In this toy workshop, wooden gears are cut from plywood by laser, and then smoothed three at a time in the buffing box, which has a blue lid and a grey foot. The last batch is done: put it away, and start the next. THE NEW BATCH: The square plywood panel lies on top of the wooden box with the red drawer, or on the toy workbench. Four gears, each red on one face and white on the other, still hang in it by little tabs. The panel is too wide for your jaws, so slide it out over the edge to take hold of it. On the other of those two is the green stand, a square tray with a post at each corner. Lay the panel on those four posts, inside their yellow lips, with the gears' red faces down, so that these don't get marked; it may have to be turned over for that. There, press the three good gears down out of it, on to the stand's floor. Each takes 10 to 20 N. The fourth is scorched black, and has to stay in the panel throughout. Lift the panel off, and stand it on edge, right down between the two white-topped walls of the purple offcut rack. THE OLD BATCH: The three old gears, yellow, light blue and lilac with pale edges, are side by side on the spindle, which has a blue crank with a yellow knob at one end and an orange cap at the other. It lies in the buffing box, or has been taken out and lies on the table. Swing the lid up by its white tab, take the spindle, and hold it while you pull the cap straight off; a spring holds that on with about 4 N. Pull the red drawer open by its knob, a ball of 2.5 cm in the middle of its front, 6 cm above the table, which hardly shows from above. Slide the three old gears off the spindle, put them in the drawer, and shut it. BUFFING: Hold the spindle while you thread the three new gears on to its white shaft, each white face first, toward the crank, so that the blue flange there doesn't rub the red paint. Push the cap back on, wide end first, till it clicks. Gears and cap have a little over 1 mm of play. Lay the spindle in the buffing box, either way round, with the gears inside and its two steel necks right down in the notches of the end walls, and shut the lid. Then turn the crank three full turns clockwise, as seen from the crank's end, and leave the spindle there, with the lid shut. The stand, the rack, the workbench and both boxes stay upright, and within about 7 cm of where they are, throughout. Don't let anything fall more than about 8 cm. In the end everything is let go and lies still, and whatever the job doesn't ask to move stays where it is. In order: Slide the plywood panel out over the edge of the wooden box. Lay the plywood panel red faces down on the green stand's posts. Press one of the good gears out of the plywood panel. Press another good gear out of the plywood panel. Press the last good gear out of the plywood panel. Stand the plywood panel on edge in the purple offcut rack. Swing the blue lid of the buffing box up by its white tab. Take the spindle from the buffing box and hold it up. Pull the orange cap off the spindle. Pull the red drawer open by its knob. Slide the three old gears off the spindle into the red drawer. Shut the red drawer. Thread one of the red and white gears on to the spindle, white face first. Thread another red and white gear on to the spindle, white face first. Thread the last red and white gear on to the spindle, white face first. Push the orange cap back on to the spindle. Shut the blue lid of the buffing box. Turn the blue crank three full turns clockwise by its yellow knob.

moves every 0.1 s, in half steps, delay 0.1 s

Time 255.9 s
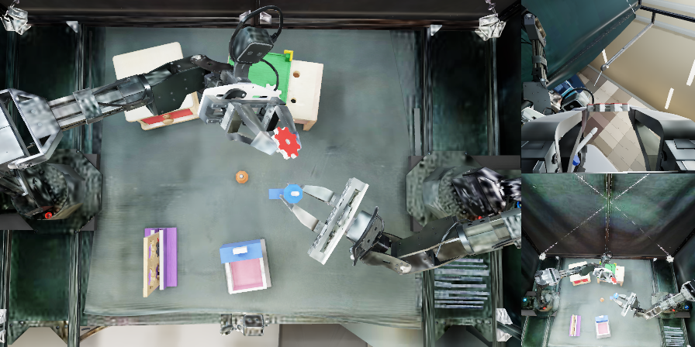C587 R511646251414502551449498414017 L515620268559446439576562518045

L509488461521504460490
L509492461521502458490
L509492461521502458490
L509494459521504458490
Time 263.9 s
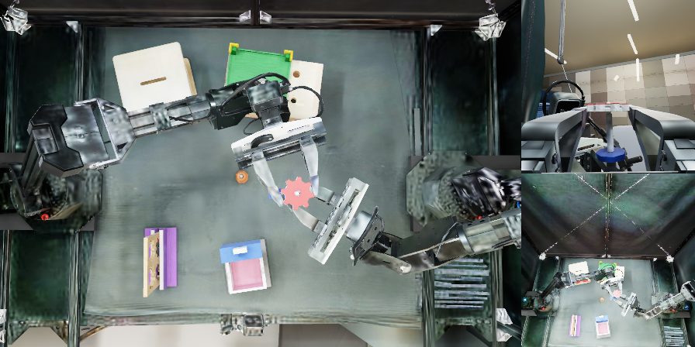C587 R511646251414502551449498414017 L519628251519445419596492528045

L504530502
L500500500500500500490
L500500500
hold
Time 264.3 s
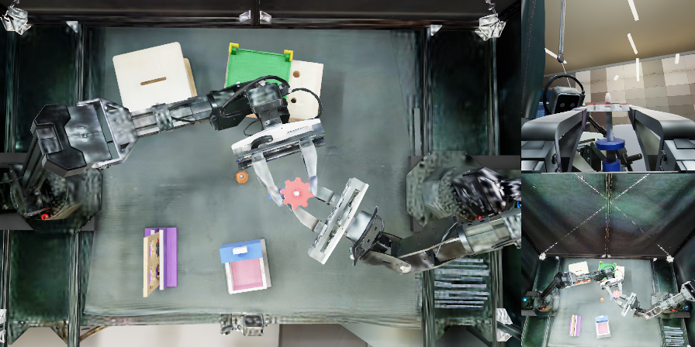C587 R511646251414502551449498414017 L519630251519445419596492528045

hold
L502506500
L502512500
L500516500
L502518500
L502522500
L502522500
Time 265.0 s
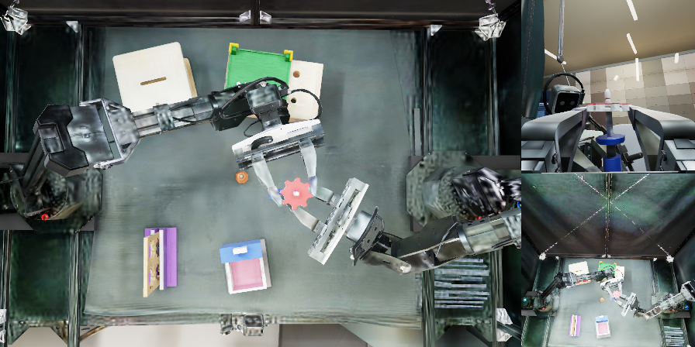C587 R511646251414502551449498414017 L519631251518445419596491528045

L502524502
L500524500
L500524502
L500518500
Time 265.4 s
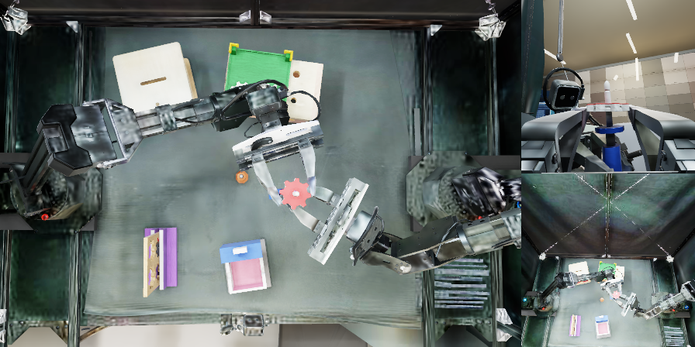C587 R511646251414502551449498414017 L519634250518445419596490528045

L502512500
L502510500
L502510500
L502510502
L500508500
L500508500
L500508500
L500508500
L500506500
L502506502
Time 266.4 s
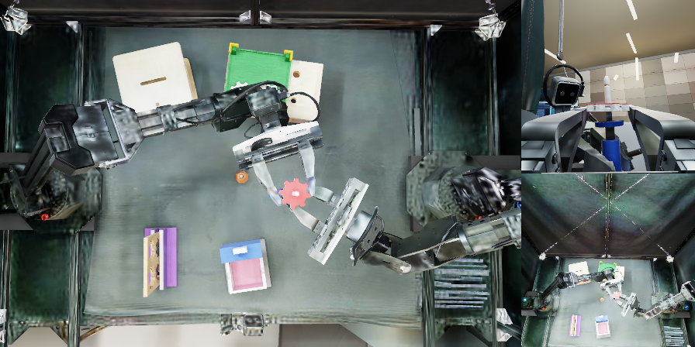C587 R511646251414502551449498414017 L519635250518445419596491528045

hold
L500504502
L500504502
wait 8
L502500500500500502514
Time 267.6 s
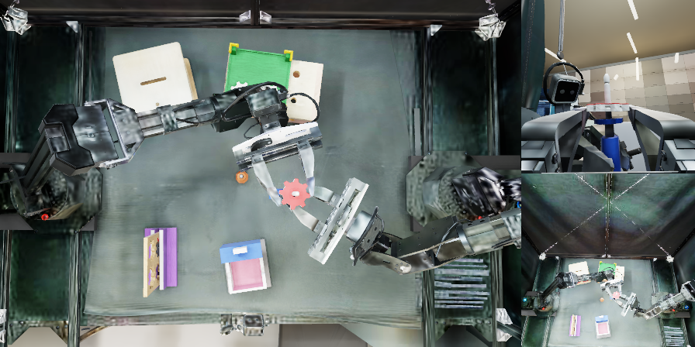C587 R511646251414502551449498414017 L519636250518445419596492527045

L500500500500500500514
L500498500500500500512
hold
hold
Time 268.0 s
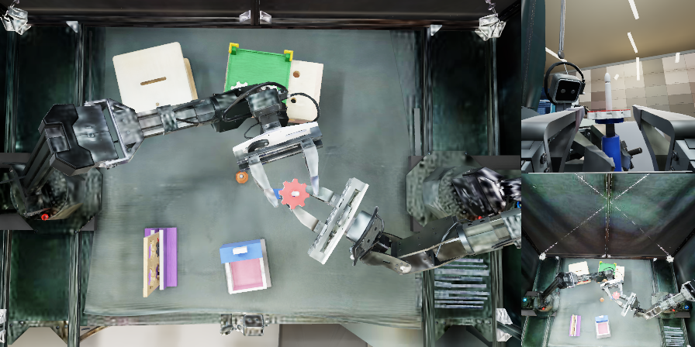C587 R511646251414502551449498414017 L519636250519445419596492528057

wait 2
L492500529
L484500558
L487500557
L487498567506494501500
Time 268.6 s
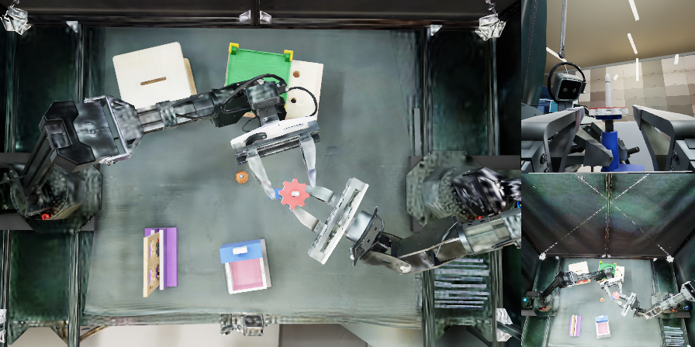C587 R511646251414502551449498414017 L518637255519445419596494527057

L485498569512494504500
L487496553512496502500
L489498553520490505500
L493504552529486512500
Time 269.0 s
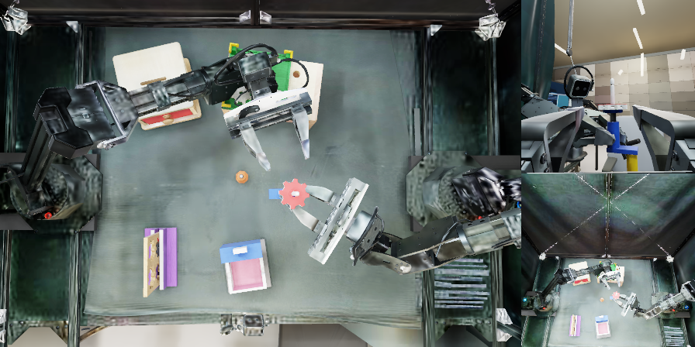C587 R511646251414502551449498414017 L516639266524450417595496530057

L495504554536484515500
L490500559538482515500
L490506561540480515500
L492510560540482515500
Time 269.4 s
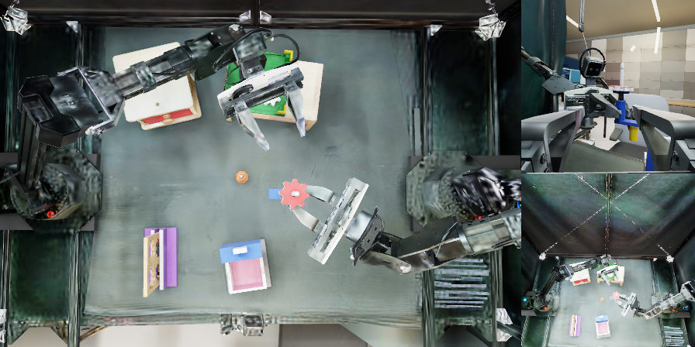C587 R511646251414502551449498414017 L516644275537470412592502539057

L492516560540482515500
L492522560540482515500
L492530560540482515500
L492536560538482515500
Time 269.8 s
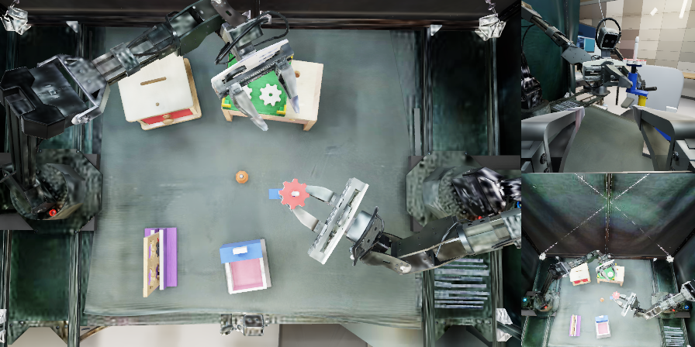C587 R511646251414502551449498414017 L515651285549495413587504548057

L495514540527488508500
L497518540527488508500
L496528544531486510500
L497518538525488507500
